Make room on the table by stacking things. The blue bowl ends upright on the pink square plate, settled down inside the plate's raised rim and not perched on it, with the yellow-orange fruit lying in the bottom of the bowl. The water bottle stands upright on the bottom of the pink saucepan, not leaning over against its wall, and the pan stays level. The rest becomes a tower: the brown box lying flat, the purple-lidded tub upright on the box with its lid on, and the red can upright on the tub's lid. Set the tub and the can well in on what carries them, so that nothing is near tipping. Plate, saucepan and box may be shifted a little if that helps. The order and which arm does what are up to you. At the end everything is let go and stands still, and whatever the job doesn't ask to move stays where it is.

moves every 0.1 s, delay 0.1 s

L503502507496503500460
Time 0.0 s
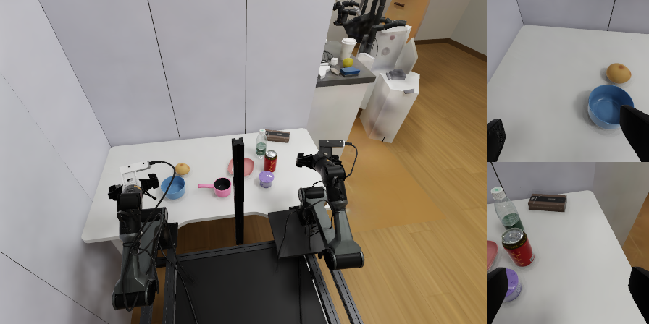C545 R572673431501551586600503498106 L402678402470554579593497538106

L507503515492507500460
L514507527486512499460
L520509537482517498463
L524513541481518498476
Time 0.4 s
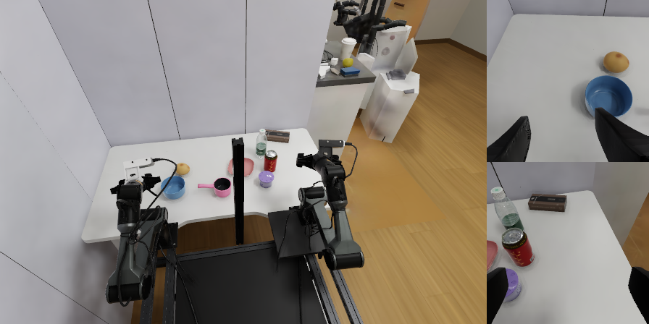C545 R572673431501551586600503498106 L405682408478566572596502528045

L526516541481518498491
L529522540480518498500
L533527540479519497500
L537536538478519497500
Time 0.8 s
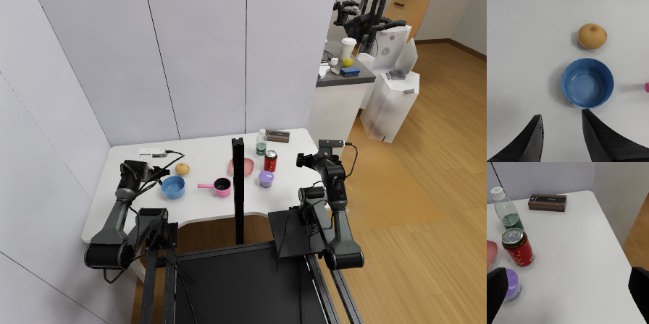C545 R572673431501551586600503498106 L413690420492583555600504507036

L539542536477519497500
L538544529478517498500
L536544524480516498500
L529537516485512498500
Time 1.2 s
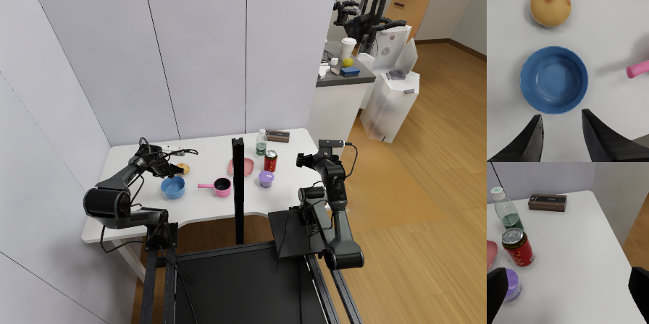C545 R572673431501551586600503498106 L425705429503596529599502486036

L524531511488510498500
L515517507494506499500
L509507505498503499500
L505501504
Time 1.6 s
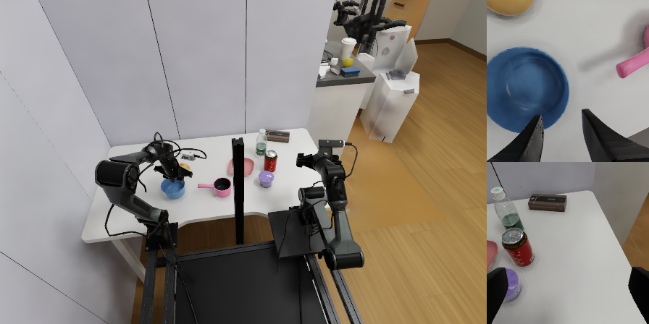C545 R572673431501551586600503498106 L430713431505598518598499478036

L503500503
L503500503
L503500502
L503500502
L502500501
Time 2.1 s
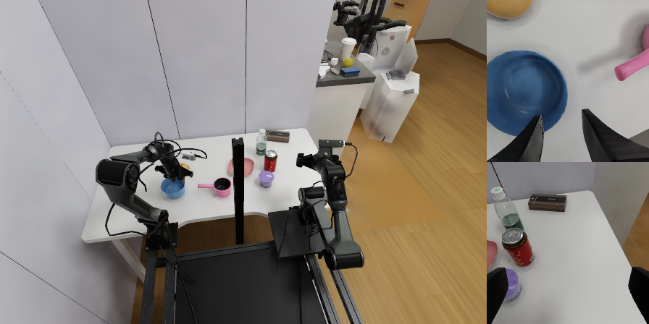C545 R572673431501551586600503498106 L430713432506598518598498478036

hold
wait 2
L501509502
L502518505
L503531506500501500500
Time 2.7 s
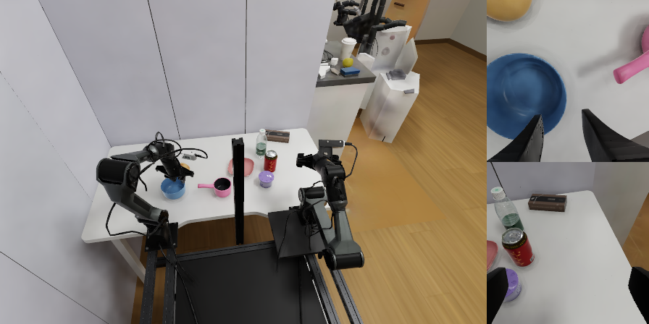C545 R572673431501551586600503498106 L431715433506598519597498478036

L503541505
L502540503
L502535502
L500527501
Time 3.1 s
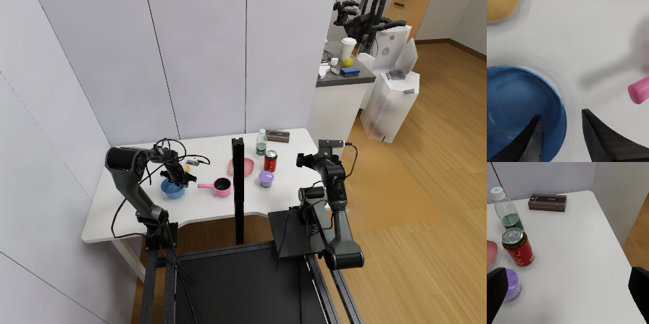C545 R572673431501551586600503498106 L432727435507598519597498477036

L499521499
L498513498
L498507496
L498503496
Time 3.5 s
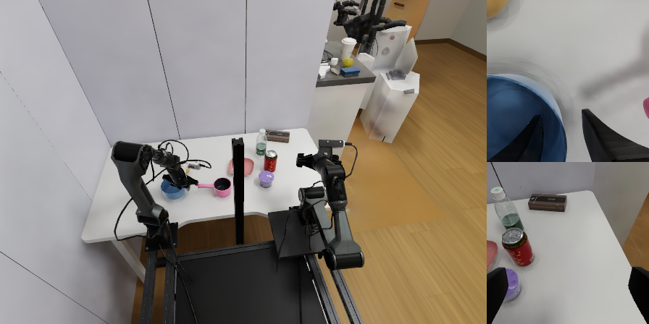C545 R572673431501551586600503498106 L433732436507598519597497477036

L497503495
L497503495
L497503495
L498502496
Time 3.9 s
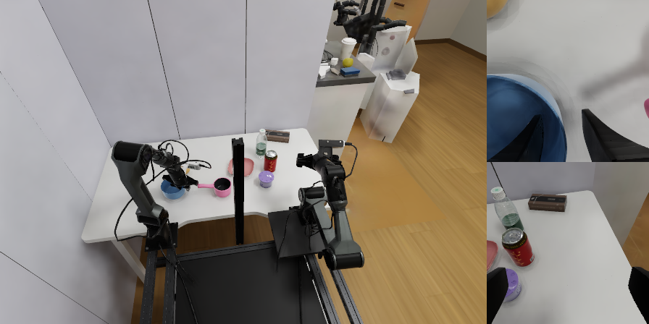C545 R572673431501551586600503498106 L433732436507598519597497477036

L498501498
hold
hold
hold
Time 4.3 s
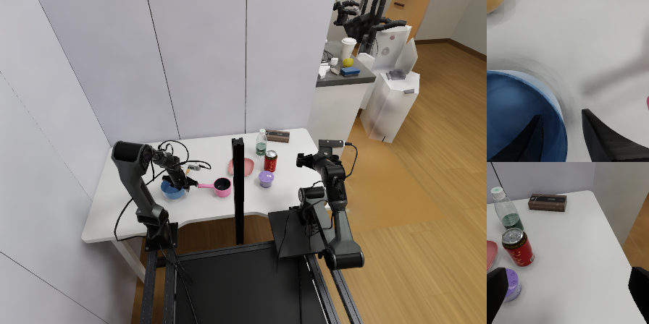C545 R572673431501551586600503498106 L432732435507598519597498477036

L500500499499500500463
L500500500499500500463
L500500500499500500479
L500500500499500501495
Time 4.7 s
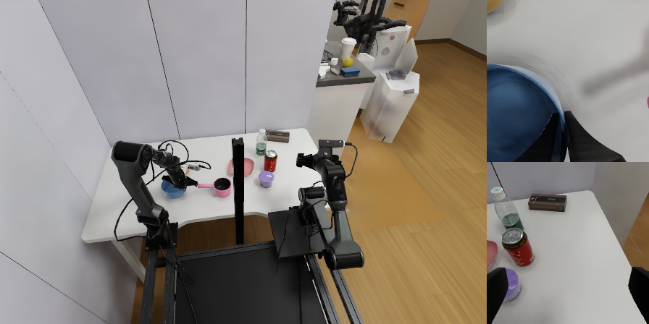C545 R572673431501551586600503498106 L432732435507598519597498477005

L500500499499500501495
L500500499499500500495
L501488499
L502476500500501500495
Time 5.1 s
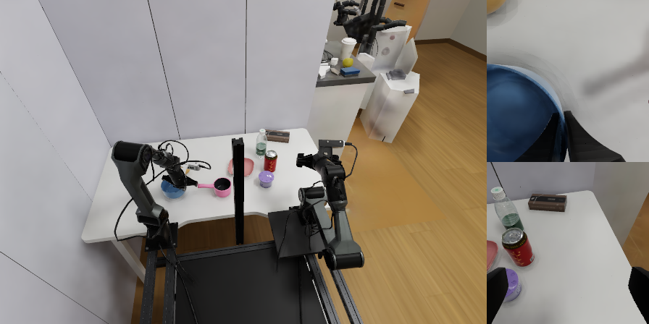C545 R572673431501551586600503498106 L432732435506598518597498477005

L509458504501504500495
L516445508502507499495
L529444514502511499495
L538448516502514499496
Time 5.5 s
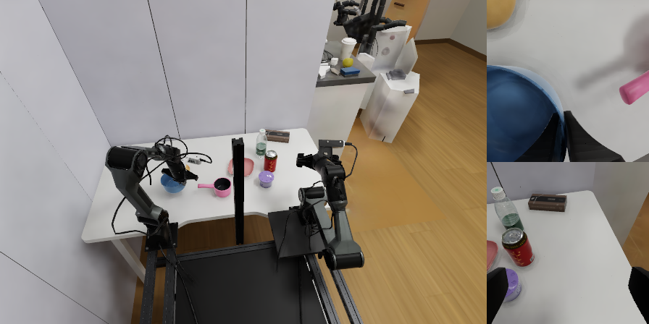C545 R572673431501551586600503498106 L436718437506598516596499471005

L553460521501518499495
L564469525501520499496
L574484528501520499496
L578494529501519498496
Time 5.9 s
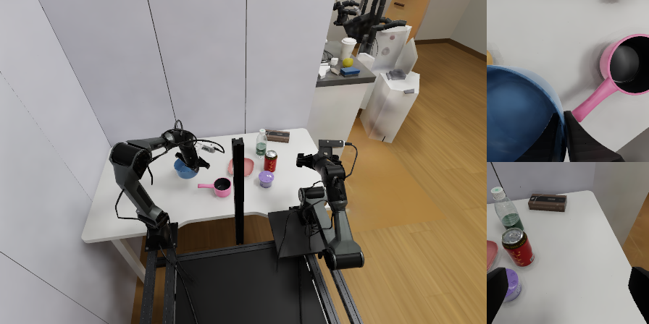C545 R572673431501551586600503498106 L455708446510598515587499451004

L579503530501517498496
L579508530501515498496
L573510527501512498496
L566511525501510498496
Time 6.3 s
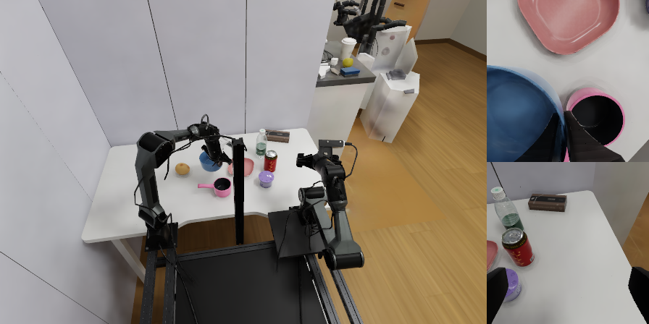C545 R572673431501551586600503498106 L480712456512598513577498437004

L553509520501508498496
L544506516501506499496
L527501509501504499496
L515496503
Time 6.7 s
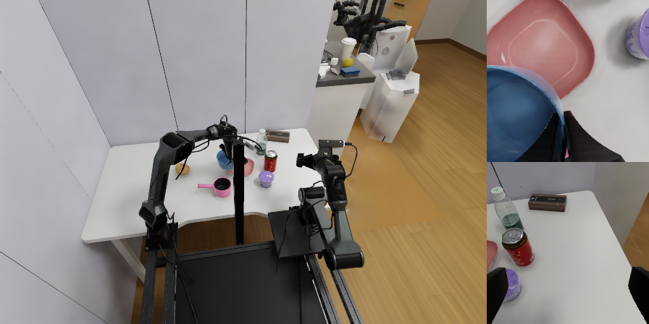C545 R572673431501551586600503498106 L495717462513598511573498431004

L506494501
L504493501
L504493501
L504493501
L504493501
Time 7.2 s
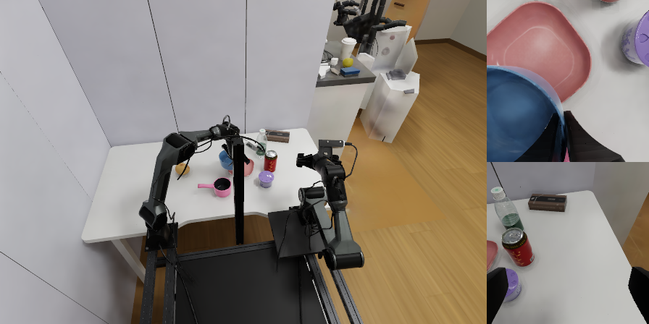C545 R572673431501551586600503498106 L496717462513598511573498431004

L503494500
L502496500
L501497500
L501497500
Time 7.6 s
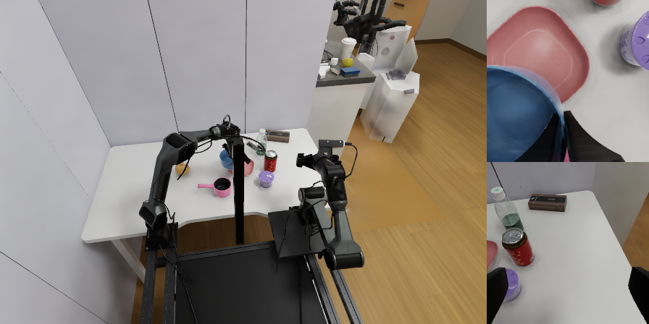C545 R572673431501551586600503498106 L496717462514598512572498431004

L501498500
hold
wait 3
L508499503
L515499507501501500496
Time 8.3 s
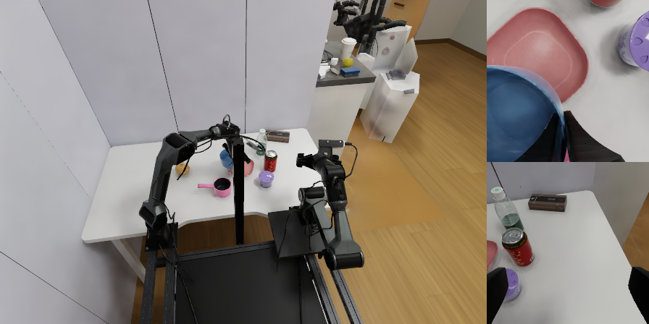C545 R572673431501551586600503498106 L497715463515598513572498431004

L524502510500502500496
L528509511499503501496
L524518509499502501496
L519525506499502501496
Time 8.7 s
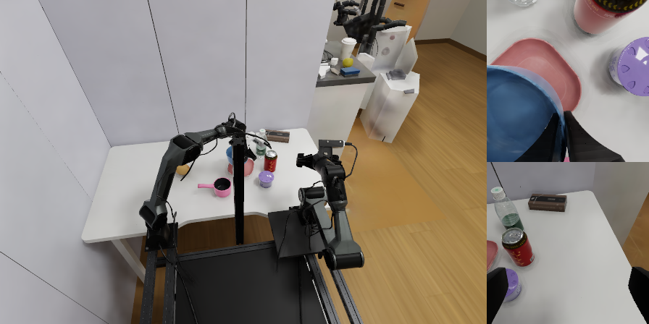C545 R572673431501551586600503498106 L506715467517598514570498428004

L510533503
L505537503
L502534503
L500530501
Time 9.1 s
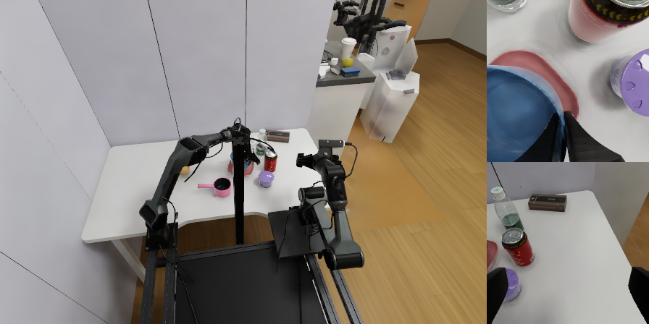C545 R572673431501551586600503498106 L509724468516598513569498428004

L499524501
L499519501
L499514501
L498511500
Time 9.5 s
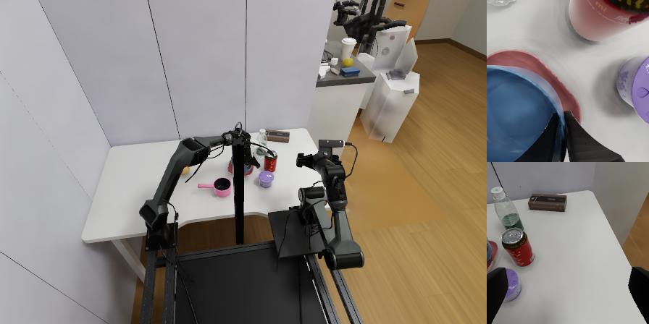C545 R572673431501551586600503498106 L509729468516598513569498428004

L498509500
L498509500
L498508500
L498508500
L498507500
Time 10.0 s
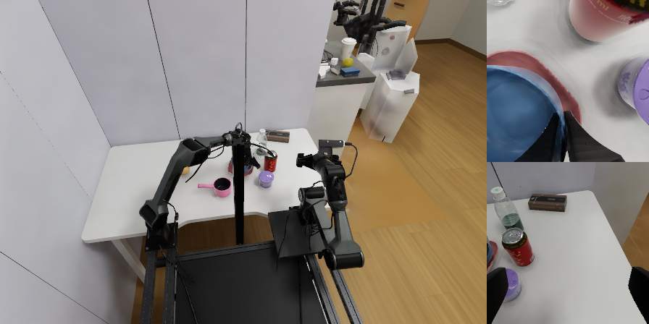C545 R572673431501551586600503498106 L509730468516598513569498428004

L498505500
L499503500
L499502500
L498502500
L498502500
L498502500
L499502500
L499502500
L499502500
L499502500
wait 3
L499501500499500501526
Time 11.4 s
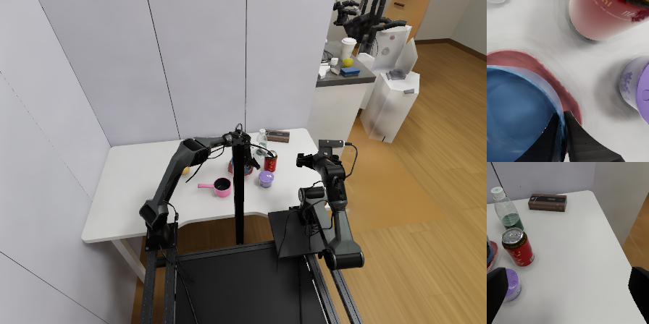C545 R572673431501551586600503498106 L509731468516598513569498428004

L500501500499500501526
L500500500500500501517
L501495501
L502492501
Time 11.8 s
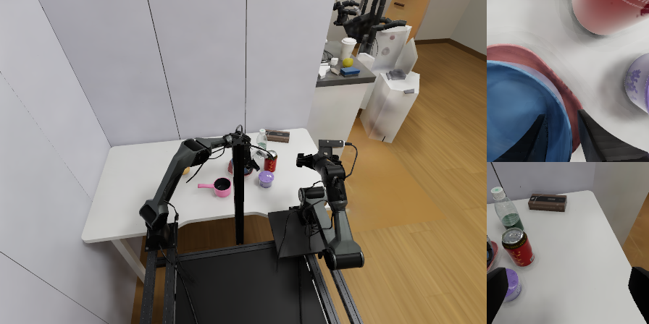C545 R572673431501551586600503498106 L508733467515598512569498428028

L502493501
L502493501
L502494501
L502495500
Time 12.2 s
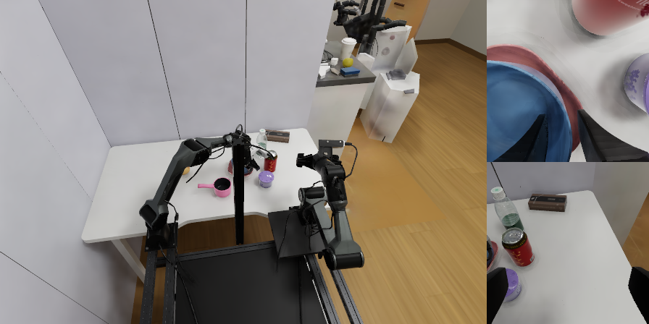C545 R572673431501551586600503498106 L508732467515598512569498428028

L502497500
hold
hold
hold
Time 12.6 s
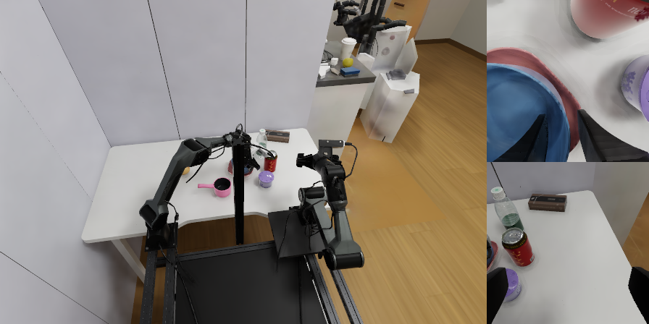C545 R572673431501551586600503498106 L509731468515598512569498428028

hold
L499489499500500500540
L499478499500500500540
L497471500500500500540
L496469501500500499527
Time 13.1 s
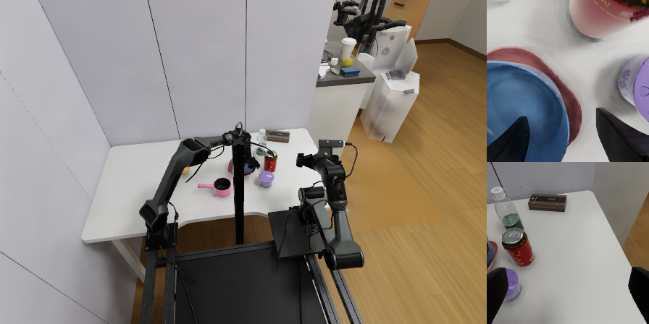C545 R572673431501551586600503498106 L509726467515598512569498428075

L483477506499502500514
L471483512499503501500
L451489520498506501500
L436493524497507502500
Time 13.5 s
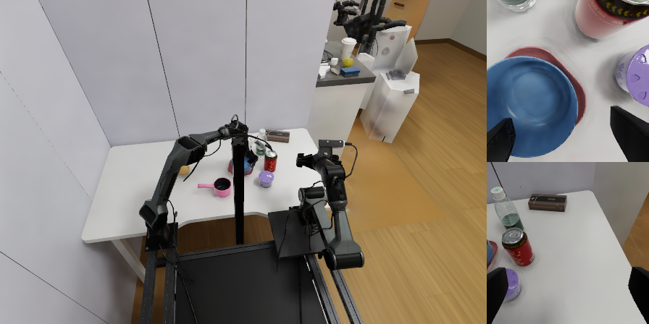C545 R572673431501551586600503498106 L502718471516598513567499426088

L425496522497508501500
L420498518497509501500
L418499512497509500500
L419499509498510499500
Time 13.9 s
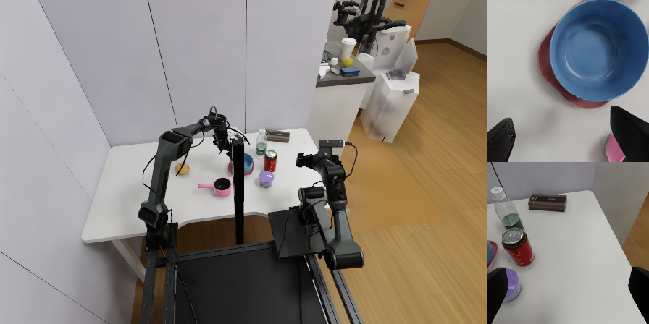C545 R572673431501551586600503498106 L475715479515599509561498421088

L420501502499510497500
L420501498500510497500
L421502491502510496500
L421502488503510496500
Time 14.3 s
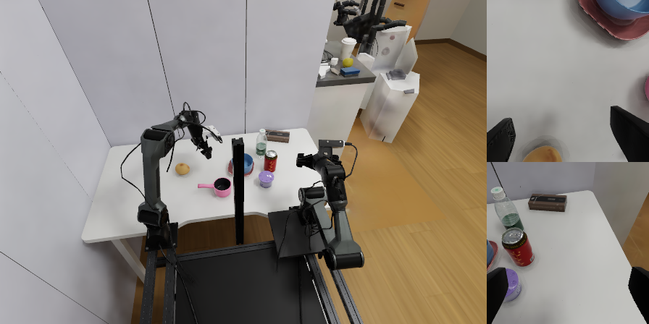C545 R572673431501551586600503498106 L447714478518598506553495415088

L429503483504509496500
L436503481504508496500
L451503482504506497500
L462503484504505497500
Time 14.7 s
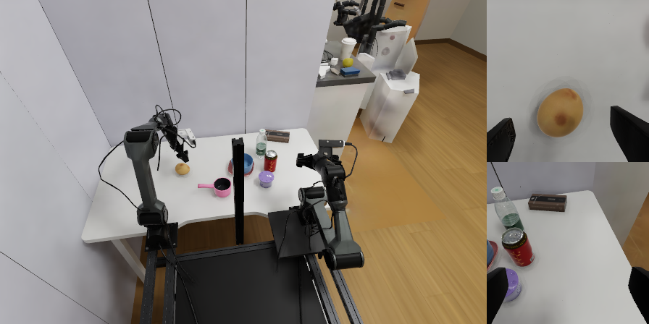C545 R572673431501551586600503498106 L424714472522597507545497411088

L479503490503503498500
L492503495
L499503499
L501503500
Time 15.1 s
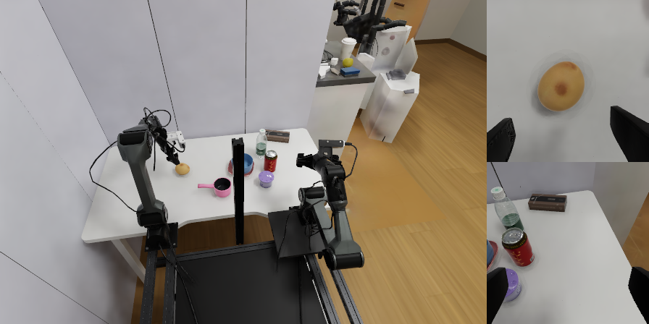C545 R572673431501551586600503498106 L419714470523597509542498409088

L501503499
L501503499
L500503500
hold
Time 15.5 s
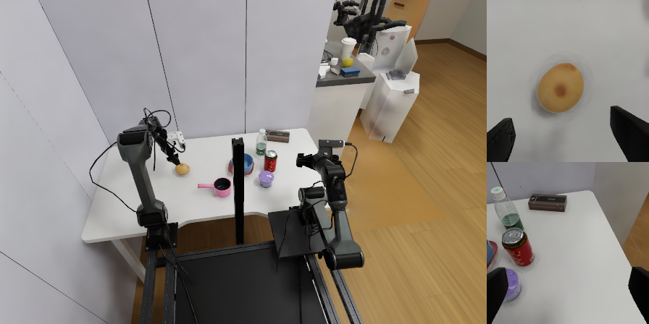C545 R572673431501551586600503498106 L419714470524597509542498409088

hold
hold
hold
L502511500499500500511
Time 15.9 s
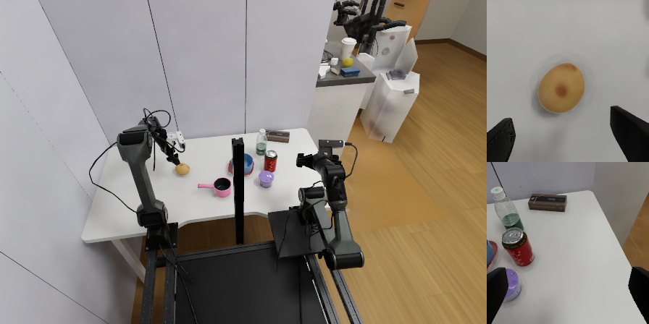C545 R572673431501551586600503498106 L419714470524596510543498410088

L504521502499500500511
L508536504499500499506
L512547505
L513546505
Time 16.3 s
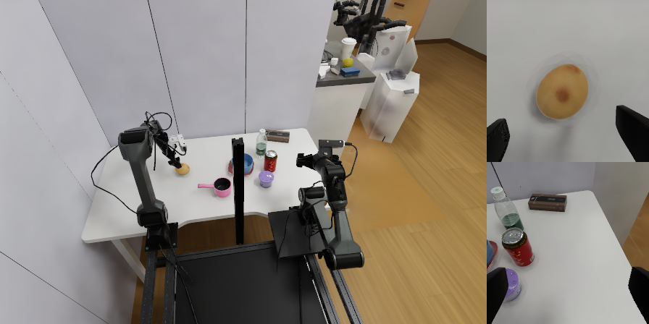C545 R572673431501551586600503498106 L420723471525596509543498410099

L512540505
L509529504
L508522503
L506513502
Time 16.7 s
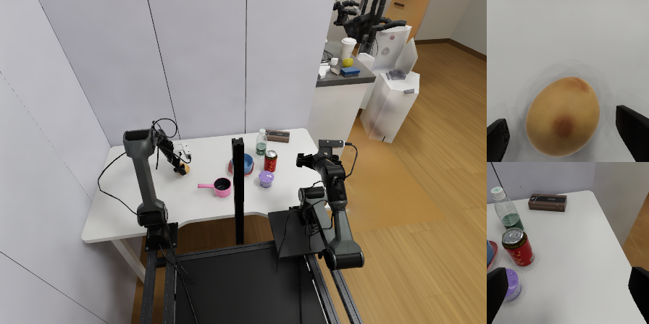C545 R572673431501551586600503498106 L423734472525596510543498410099

L504507501
L503503500
L503502499
L503502499
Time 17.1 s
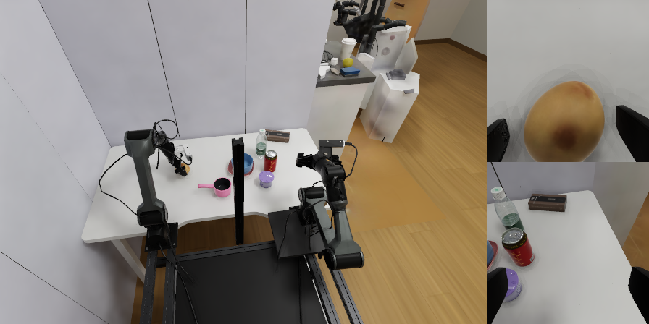C545 R572673431501551586600503498106 L423736472525596510543498410099

L503502499
L503502499
L502502500
hold
hold
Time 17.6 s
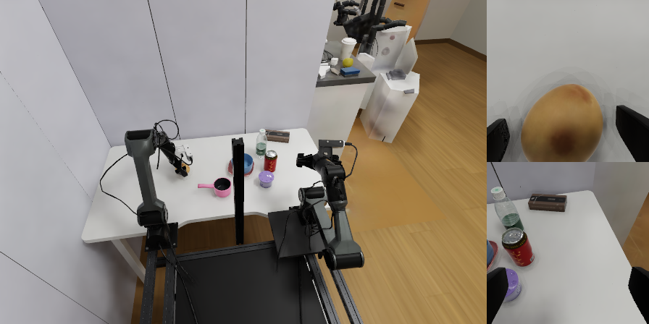C545 R572673431501551586600503498106 L424736472525596509543497410099

hold
hold
L500499500500500500460
L500499500500500500460
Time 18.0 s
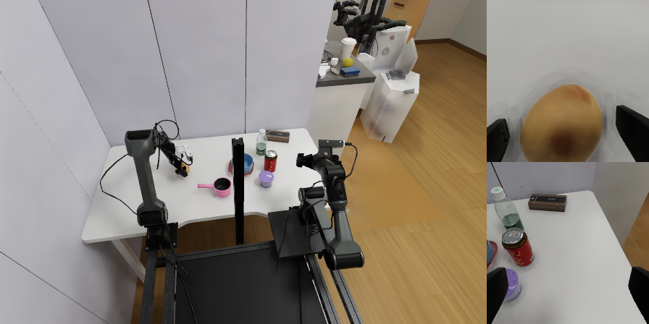C545 R572673431501551586600503498106 L424736472525596509543497410085

L500500500500500500460
L500500500500500500460
L500499500500500500460
L500499500500500500460
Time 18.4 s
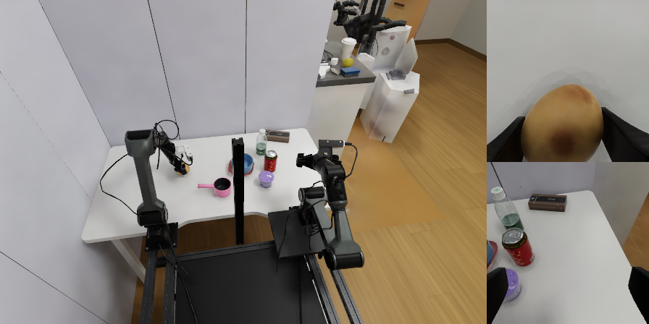C545 R572673431501551586600503498106 L424736472525596509543497410065

L503489500500501500460
L505479500
L520468501501500501490
L533461501501498501490
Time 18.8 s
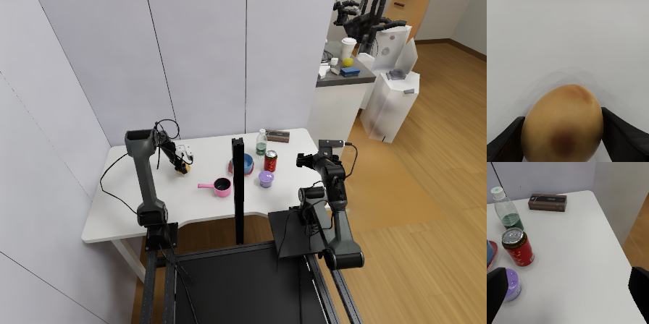C545 R572673431501551586600503498106 L426732473525596510542498409065

L552460501500492500490
L564461500499488500490
L572464500499482500490
L574466500499478500490
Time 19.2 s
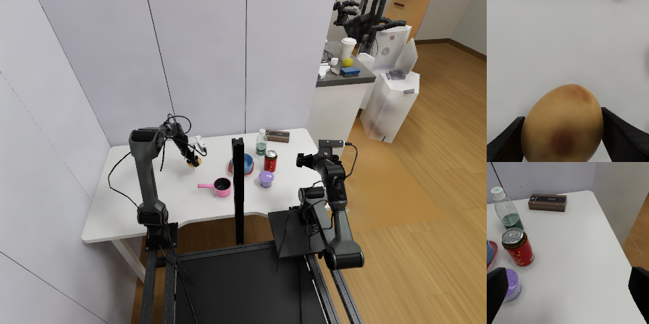C545 R572673431501551586600503498106 L447721473524596512551498414065

L575468501499475500490
L574469502499474500490
L568474502499478500490
L561480501499482500490
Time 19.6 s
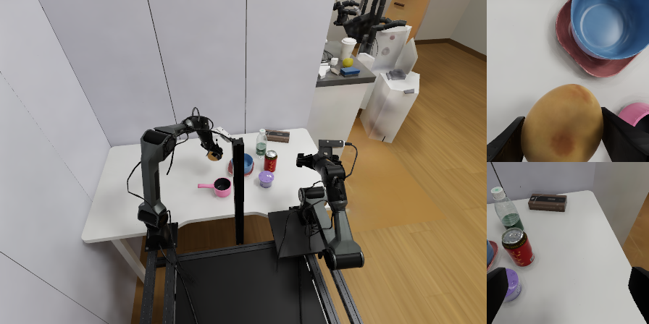C545 R572673431501551586600503498106 L474711473520596517571497429065

L547485501499487501490
L537488501499491501490
L519492501500495502490
L506496501500497502490
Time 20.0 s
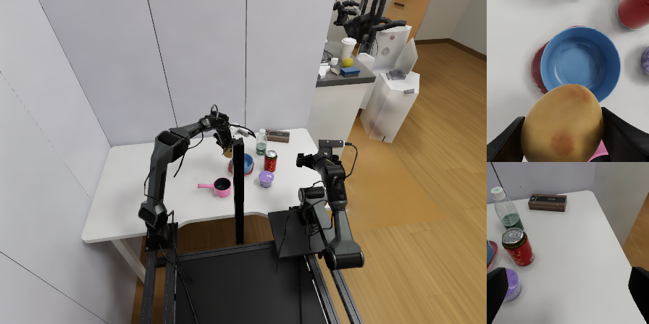C545 R572673431501551586600503498106 L490707473519597518577497437065

L498498502
L496498503
L497498503
L497497503
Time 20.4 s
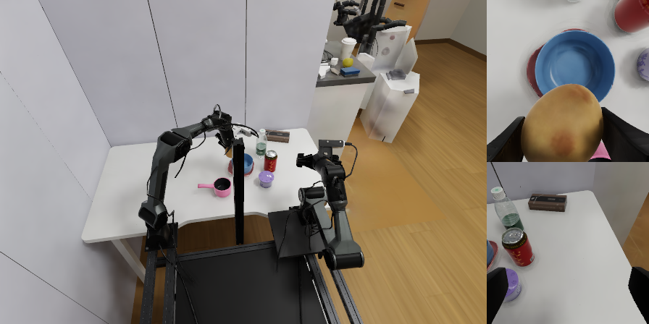C545 R572673431501551586600503498106 L490707473517597518578497437065

L497498502
L498499501
hold
hold
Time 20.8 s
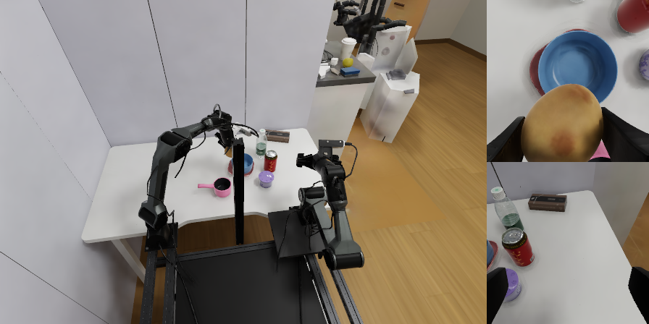C545 R572673431501551586600503498106 L489707474517597518578498438065

hold
L507499504500501499490
L515499506
L524501509500503500490
L530505509500504500490
L529514507500504500490
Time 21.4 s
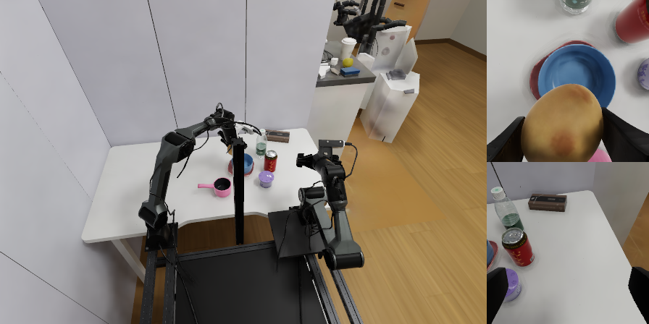C545 R572673431501551586600503498106 L495707477518597519577498437065

L524521505500504500490
L515532502
L510540502
L507542502
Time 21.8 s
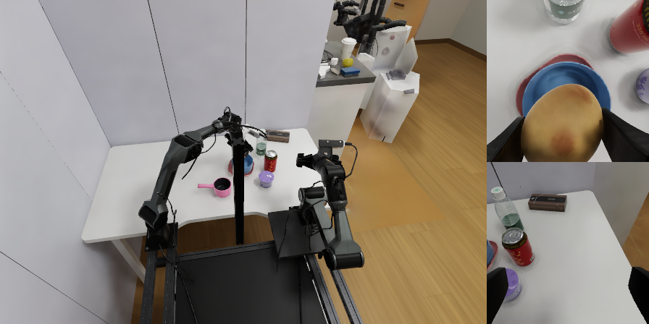C545 R572673431501551586600503498106 L500716479517597517576498435065

L505542501
L504534500
L504526500
L504517501
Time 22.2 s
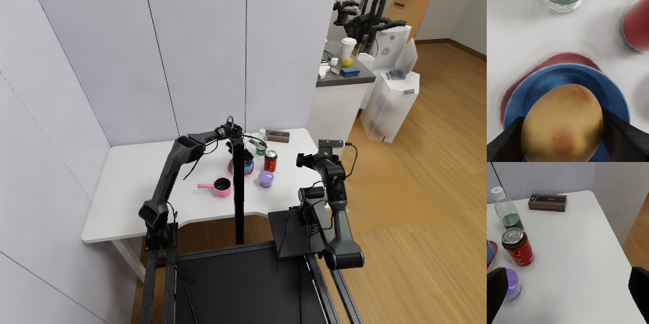C545 R572673431501551586600503498106 L500728478517597517576498435065

L503513501
L503508500
L502505499
L502504499
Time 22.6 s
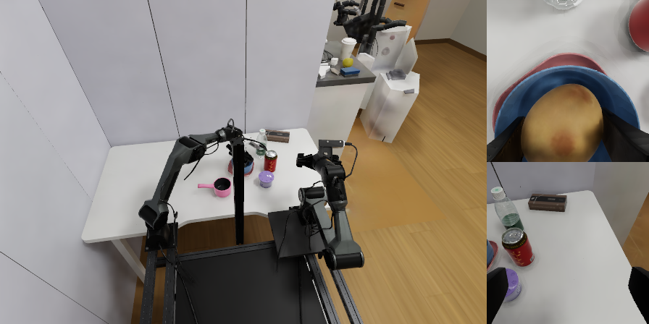C545 R572673431501551586600503498106 L501730479518597517576498435065

L502503499
L502503499
L502503499
L502502499
